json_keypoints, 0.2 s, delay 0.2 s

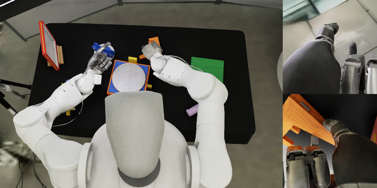R 613 -37 25, 39 -8 -92, -86 -37 -34, 26, tips -42 -79 198, -40 -113 199, -22 -79 98, -2 -81 91, 17 -86 81. L 541 170 223, 32 -58 74, 71 -37 -60, 45, tips -47 71 197, -46 124 197, -24 80 97, -4 80 92, 15 86 82. Camera -12 -11 1218, 31 1 -95, 3 -100 0
{"right": {"points": [565.8, -27.5, 134.4, 633.0, -28.6, 32.4, 593.4, -45.5, 16.8], "thumb": [-41.7, -79.0, 198.0], "index": [-40.2, -113.5, 198.6], "middle": [-22.3, -79.4, 97.5], "ring": [-2.2, -80.7, 90.7], "little": [16.8, -86.4, 81.5]}, "left": {"points": [502.6, 240.2, 133.7, 564.3, 158.0, 203.7, 518.2, 182.1, 242.5], "thumb": [-46.6, 70.5, 196.9], "index": [-45.6, 124.5, 197.4], "middle": [-24.2, 79.8, 97.3], "ring": [-4.3, 80.1, 92.3], "little": [14.9, 86.0, 82.0]}}

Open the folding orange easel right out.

{"right": {"points": [567.4, -25.8, 204.5, 616.5, -14.3, 95.1, 598.8, -20.5, 88.3], "thumb": [-41.8, -79.0, 198.0]}, "left": {"points": [566.9, 227.6, 171.7, 591.7, 126.4, 240.1, 536.9, 154.5, 268.1], "thumb": [-46.4, 71.0, 196.9], "index": [-45.4, 123.9, 197.3]}}
